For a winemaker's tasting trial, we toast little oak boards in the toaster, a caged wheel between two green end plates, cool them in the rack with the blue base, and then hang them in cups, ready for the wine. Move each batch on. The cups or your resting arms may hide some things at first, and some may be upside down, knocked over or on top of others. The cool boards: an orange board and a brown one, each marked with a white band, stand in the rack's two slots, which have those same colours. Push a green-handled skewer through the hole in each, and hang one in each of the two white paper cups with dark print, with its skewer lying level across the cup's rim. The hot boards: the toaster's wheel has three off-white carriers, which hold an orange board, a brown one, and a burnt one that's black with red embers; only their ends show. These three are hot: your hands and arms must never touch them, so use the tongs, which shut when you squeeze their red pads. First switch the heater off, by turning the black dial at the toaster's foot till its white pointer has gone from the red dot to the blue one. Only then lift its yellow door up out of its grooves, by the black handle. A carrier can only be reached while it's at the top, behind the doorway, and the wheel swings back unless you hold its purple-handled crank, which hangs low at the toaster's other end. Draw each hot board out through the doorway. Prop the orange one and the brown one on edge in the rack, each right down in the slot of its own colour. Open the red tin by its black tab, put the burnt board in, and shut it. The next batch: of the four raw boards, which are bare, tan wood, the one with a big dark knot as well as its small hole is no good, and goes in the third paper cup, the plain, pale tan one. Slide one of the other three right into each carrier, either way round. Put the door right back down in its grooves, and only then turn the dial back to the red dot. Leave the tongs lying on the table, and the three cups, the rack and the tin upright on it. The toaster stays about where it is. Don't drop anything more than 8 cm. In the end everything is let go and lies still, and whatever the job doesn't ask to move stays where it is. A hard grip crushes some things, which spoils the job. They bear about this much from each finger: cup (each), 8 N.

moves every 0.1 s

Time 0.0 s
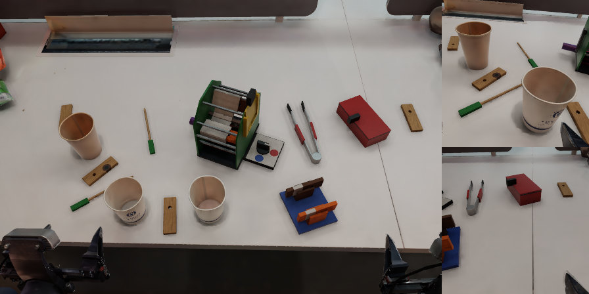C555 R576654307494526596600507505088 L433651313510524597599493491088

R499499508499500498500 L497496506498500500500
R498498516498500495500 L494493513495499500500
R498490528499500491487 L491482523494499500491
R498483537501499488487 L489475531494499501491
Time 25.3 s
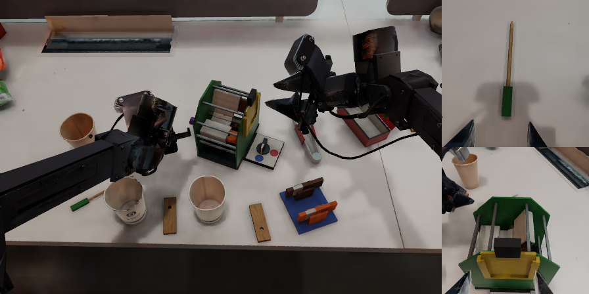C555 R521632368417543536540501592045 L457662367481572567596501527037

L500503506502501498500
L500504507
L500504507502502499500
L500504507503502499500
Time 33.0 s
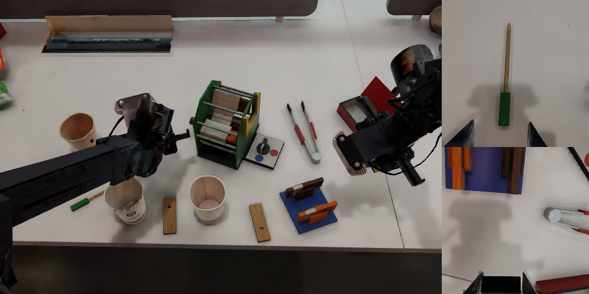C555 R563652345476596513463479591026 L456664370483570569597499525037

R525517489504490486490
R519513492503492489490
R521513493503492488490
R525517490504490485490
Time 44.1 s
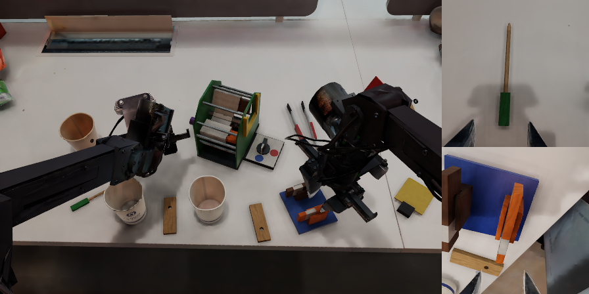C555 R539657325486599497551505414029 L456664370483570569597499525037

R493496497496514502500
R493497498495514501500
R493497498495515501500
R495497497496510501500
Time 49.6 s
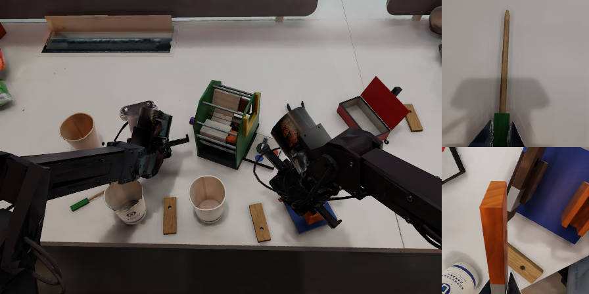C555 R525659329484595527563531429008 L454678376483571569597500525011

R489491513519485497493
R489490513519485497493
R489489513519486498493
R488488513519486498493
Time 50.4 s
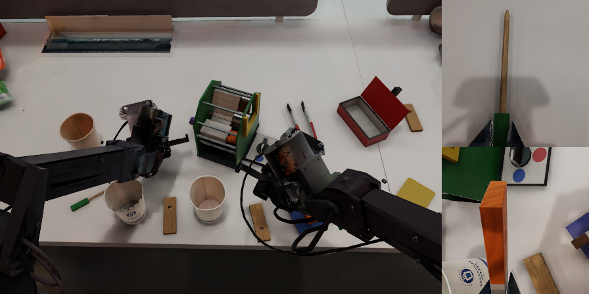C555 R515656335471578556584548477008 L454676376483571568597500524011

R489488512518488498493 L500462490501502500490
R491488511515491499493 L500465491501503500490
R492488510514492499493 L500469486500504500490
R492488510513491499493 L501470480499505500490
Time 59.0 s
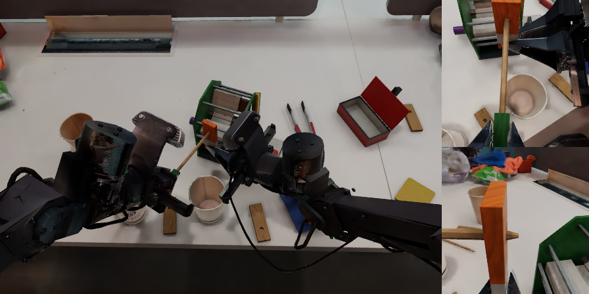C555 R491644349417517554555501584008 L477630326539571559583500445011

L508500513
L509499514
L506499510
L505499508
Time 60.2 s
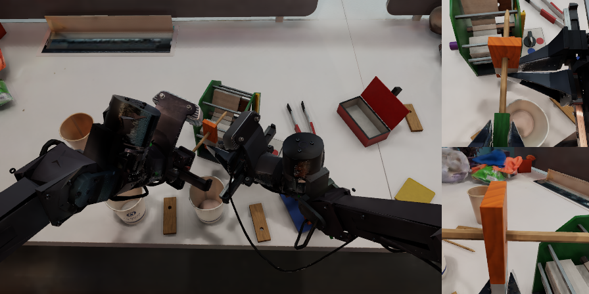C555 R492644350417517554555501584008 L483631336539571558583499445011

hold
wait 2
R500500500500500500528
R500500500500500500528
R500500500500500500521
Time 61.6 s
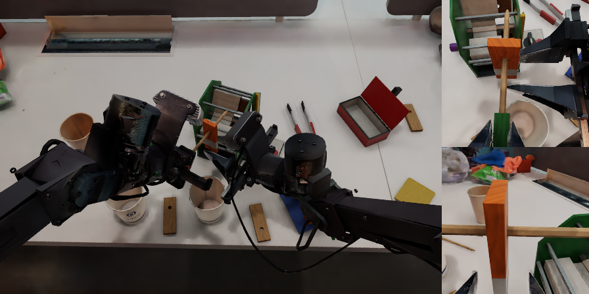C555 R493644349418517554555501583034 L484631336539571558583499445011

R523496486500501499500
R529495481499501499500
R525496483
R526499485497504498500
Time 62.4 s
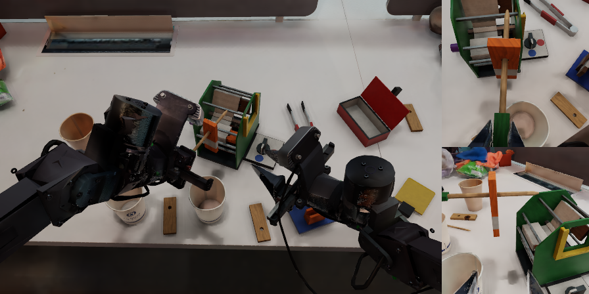C555 R515637336427522565567502575034 L484631336538571559584500446011

R534502485493513496500 L502504492500491499490
R535503486492513496500 L502504490500488499490
R536503486492513496500 L502504489500486499490
R535504485492513496500 L502505488500486499490
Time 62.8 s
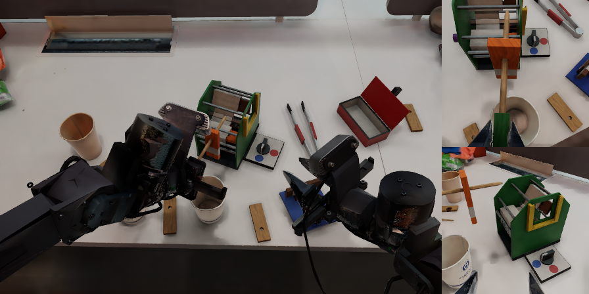C555 R528634330439528574578503563035 L486632332531571564590500456011

R535504485492513496500 L501505488500485499490
R536504485491514495500 L500505488499485499490
R535504485491513495500 L500506488499485500490
R536504484491513496500 L499508488499485501490
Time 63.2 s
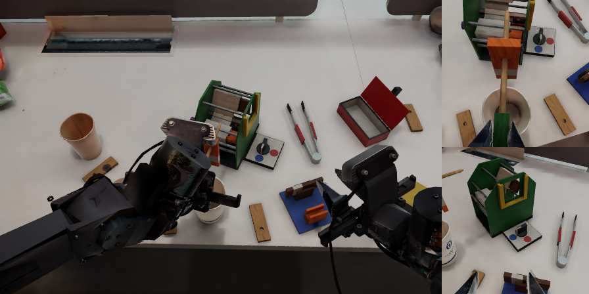C555 R541633323453536581587503549035 L488634327521570568596499471011

R536501485492513496500 L500507488499485501490
R535500485492513496500 L499505489500485500490
R531501486493512496500 L499504489500485500490
R526503488493510497500 L498504490500487500490
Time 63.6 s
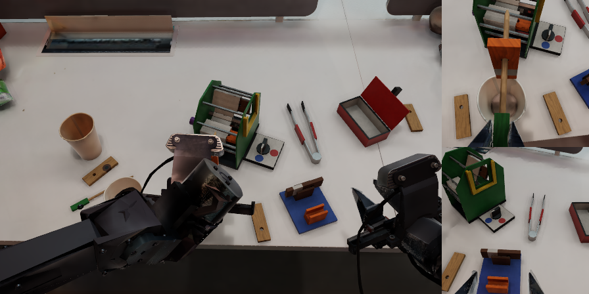C555 R553631318468543584594502535035 L490636323511571570599499486011

R522503491494508498500 L497503492500489501490
R517503493495507498500 L496503494500490501490
R513502494496506498500 L496502495501492501490
R510502496497504499500 L496502496501494502490
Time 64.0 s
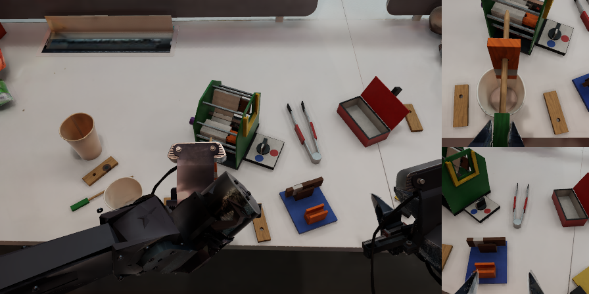C555 R558630315475546585596501528035 L491636321506571570600498494011

R509502497497503499500 L496501496501494502490
R507502497497503499500 L496502496501493502490
R507502496498502499500 L496502495500493502490
R508502497498503499500 L496502495500493502490
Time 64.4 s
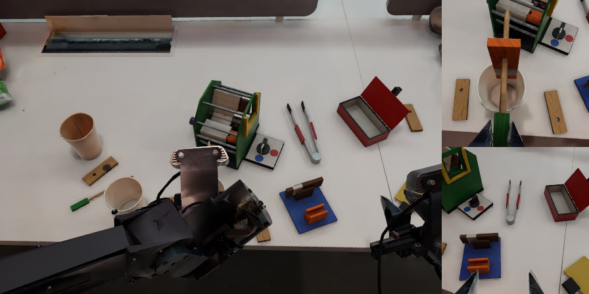C555 R562630313479548585597501524035 L491637319501571570600498501011

R507501497497503499500 L496501495501493502490
R505502498497502499500 L495501497501494502490
R503503499 L494500498501496502490
R501503500 L494499500501498502490
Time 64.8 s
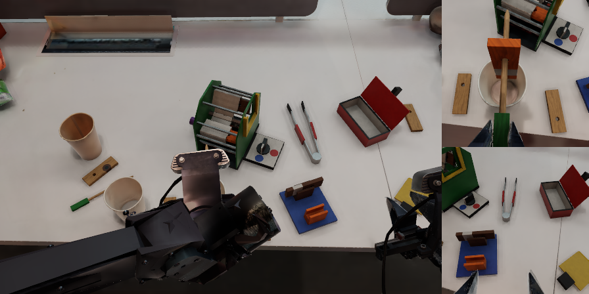C555 R563630313480549585598501522035 L492638318498571570600498505011

R500502501 L495499500501499502490
R500503500 L495499500
R501502500 L495499500
L495499500
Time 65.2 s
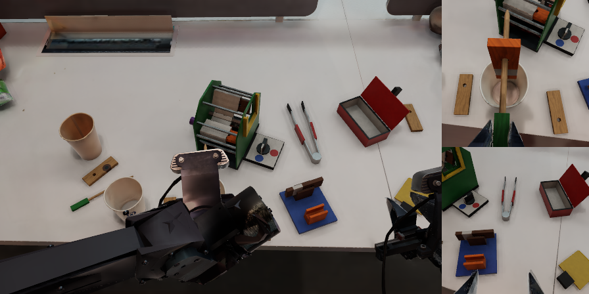C555 R563630313481549585598501522035 L491638318497571570600498506011

L497500500
L498500500
hold
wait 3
L500507499
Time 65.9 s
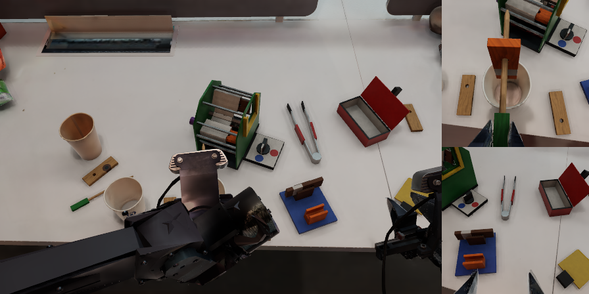C555 R564630313481550585598501521035 L490638318496571571600499506011

L500513499
L501520500499499499490
L503523501
L504516501
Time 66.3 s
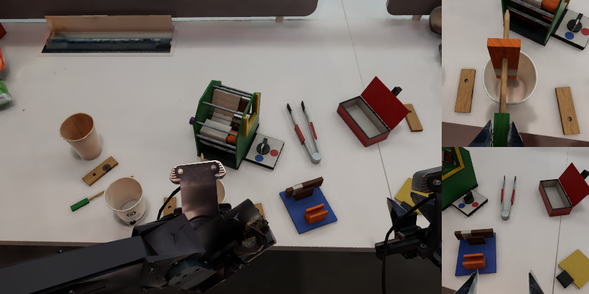C555 R564630313481550585598501522035 L490645317495571570600500507011

L504516501
L504516501
L503518500
L503512500
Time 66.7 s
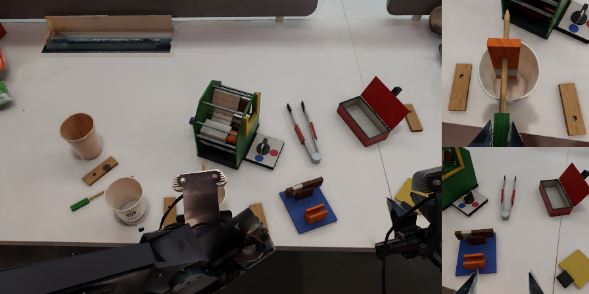C555 R564630313481550585598501522035 L490650317495571570600500507011

L504510501
L503509501
L503510500
L503510500
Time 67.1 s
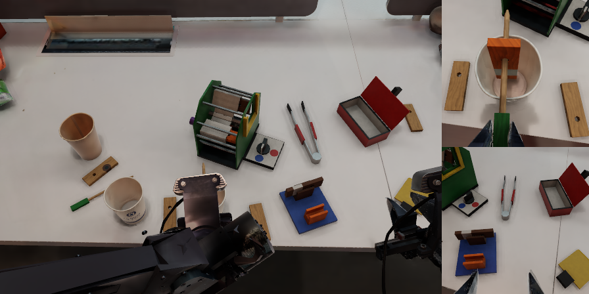C555 R564630313481550585598501522035 L490653317495571571600499507011

L503508500
L503508500
L503508500
L503507500
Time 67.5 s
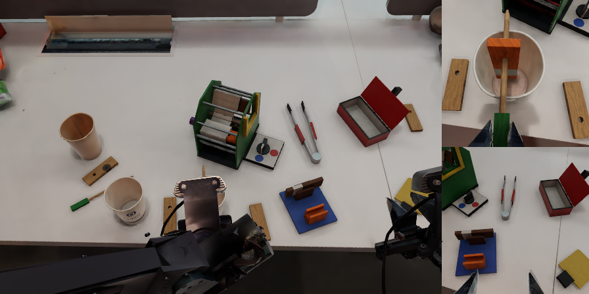C555 R564630313481550585598501522035 L490655318495571571600499508011

L503504500
L503503500
L502503500499501500520
L502503500499501500520
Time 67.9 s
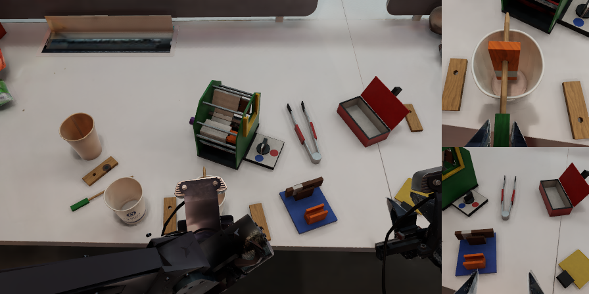C555 R564630313481550585598501522035 L490655318495571571600499508021

L502502500499501500514
L501502499
hold
hold
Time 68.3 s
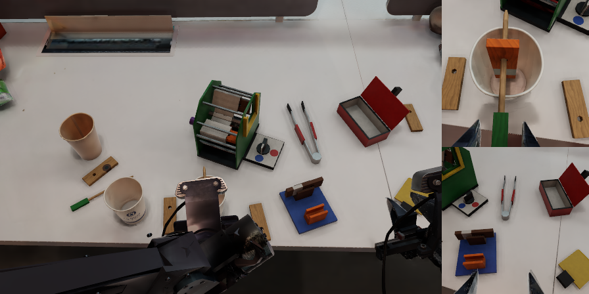C555 R564630313481550585598501522035 L490656318496571570600499507029

hold
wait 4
R496503503497504502500 L501493497
R493506506493508504500 L501486494
R493508508490512506500 L499474488
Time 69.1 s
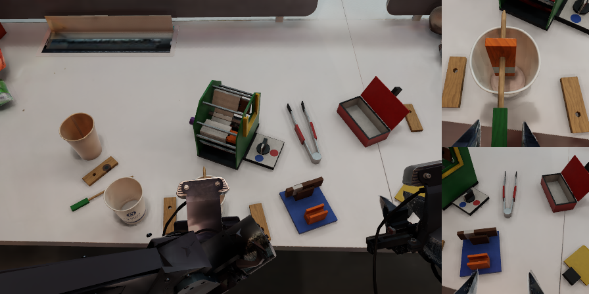C555 R562631314482553583598503519035 L490654317496572570600500506029

R494509508489513507500 L496466484500501499500
R496507506492511505500 L494471486
R496507505492511505500 L480482489502505501500
R495507505492511505500 L468491491503509501500
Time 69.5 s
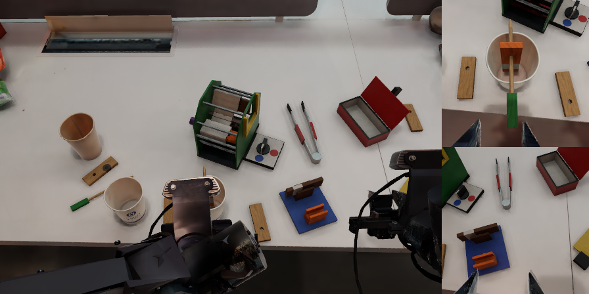C555 R558634317489563577599512504035 L486644311501571570600498501029

R495508506491511505500 L465492492503511500500
R495508505491511505500 L468495494503513499500
R495507505492512504500 L468499494503514500500
R495507505492512504500 L467500494503514500500
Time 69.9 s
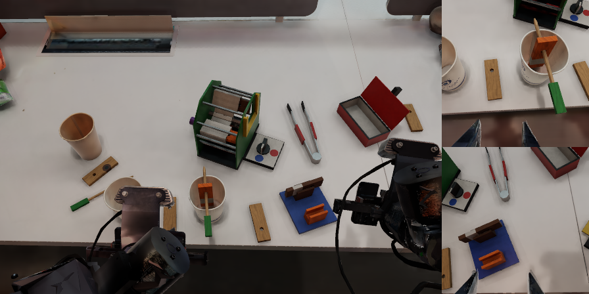C555 R555636319494571571598518490035 L471643308512569572599497486029

R498505503494508503500 L481500496502510500500
R498506503494508503500 L481500497502511500500
R496506504493509504500 L474502496502513500500
R494508505491510504500 L466501495503514500500
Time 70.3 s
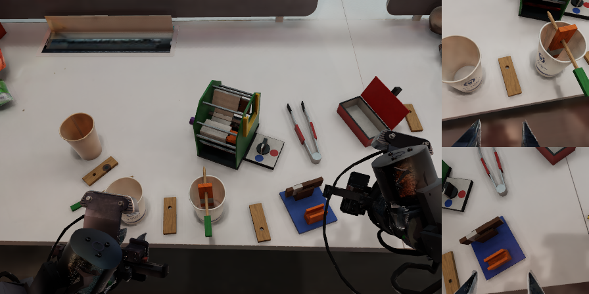C555 R553638321497575566596521480035 L462644307520567571597496476029

R498505502494507502500 L482500496502511500500
R497506502494508503500 L483503500502513501500
R495507503492509504500 L475506502502515500500
R494508504491510504500 L470506503504516500500
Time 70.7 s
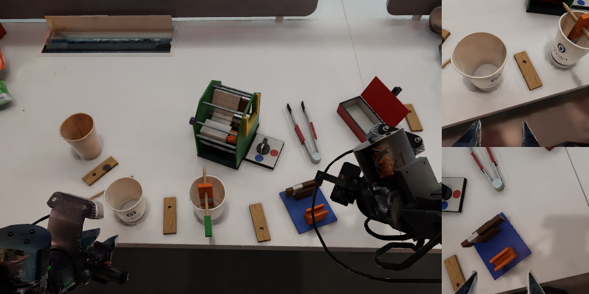C555 R551640324500582558591524467035 L448646308530565570593496464029

R494509503491510504496 L477507506504519499500
R493508503491511505500 L478510510504520500500
R493509503490511505500 L478510513505520499500
R493508503490510505500 L480510518506520499500
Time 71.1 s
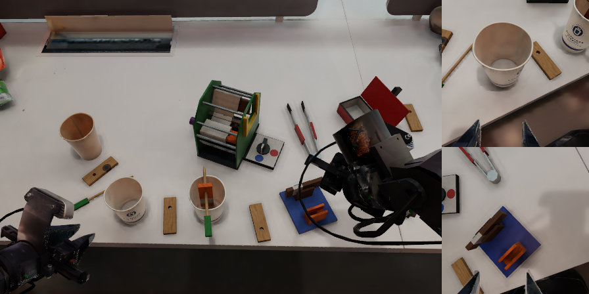C555 R548643326501587549585525453031 L437652312543564563586494448029

R494509503490510504500 L481509522507519499500
R494508502490510504500 L480507524508518499500
R497506500493507502500 L489502516507512500500
R497506500493507503500 L489503516507511500500
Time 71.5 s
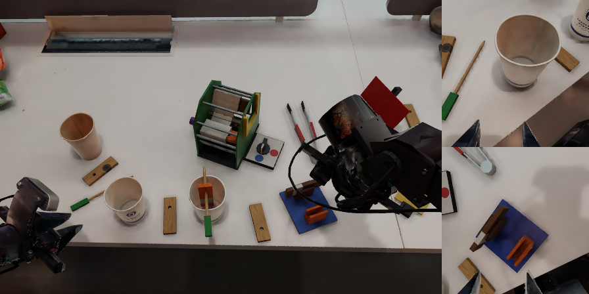C555 R545645328501592540578524443031 L430656319553562558576496435029

R496507502492509503500 L484507521506513498500
R494508503491510504500 L478512524505514498500
R497506499493507502500 L489505515505510498500
R497506500493508503500 L490504514505510498505
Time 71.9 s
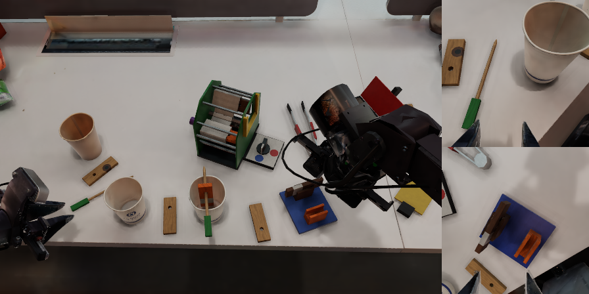C555 R543647330500595533572523434031 L423661326559560553568498426029

R495507502491510504500 L485507518504512497505
R495508502490510504500 L482510519503511497500
R493510502488511504500 L488507514503510497500
R491510503486513505500 L491504511503508496500
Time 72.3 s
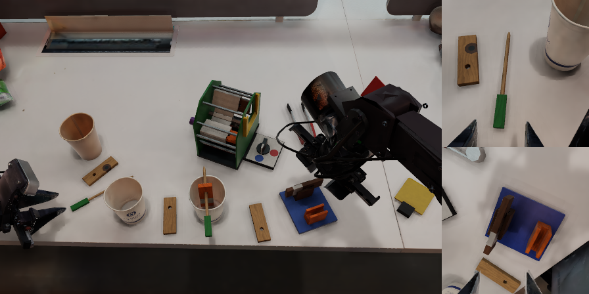C555 R539649333496598521561519423031 L415666333567559546557500418034

R490512504485515506500 L497500506503505496500
R491511502485515506500 L502496502502502496500
R495507499490510504500 L504494501502501496500
R496506498491508503500 L504494501501500496500
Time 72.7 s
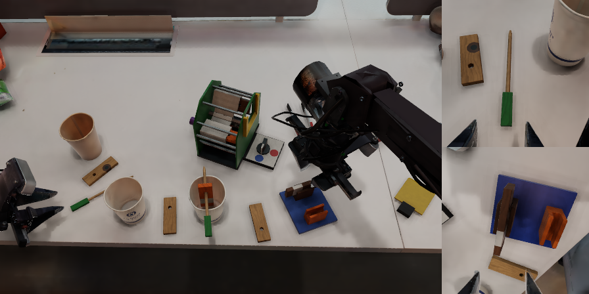C555 R535653336491599508547512412031 L414667334569558544554501416034

R495505499491508503500 L504495501501500497500
R495506499491508503500 L504495501501500497500
R497505497492507502500 L503496501
R497504498493506502500 L502497500
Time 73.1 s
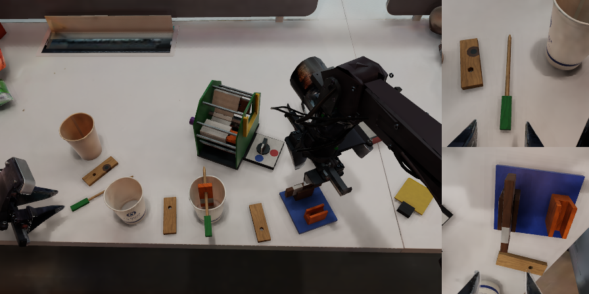C555 R533654338486599502539507408031 L415666334570556545554500416034

R497505499492506502500
R497505499492507502500
R499504497493506501500
R500502495495503500500
